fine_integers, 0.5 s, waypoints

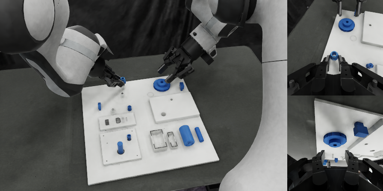R 590 -209 61, -18 75 -64, -97 -24 0, 47. L 593 -37 57, 15 -60 -79, -97 -25 1, 19. Camera -107 9 720, 67 -13 -73, -19 -98 0
58963,-20885,6061,-19229,15097,9017,4694,59347,-3693,5726,20915,-16071,7153,1925

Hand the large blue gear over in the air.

58911,-20807,6397,-19215,15182,9020,4733,59598,-3884,5201,20644,-16262,7291,8
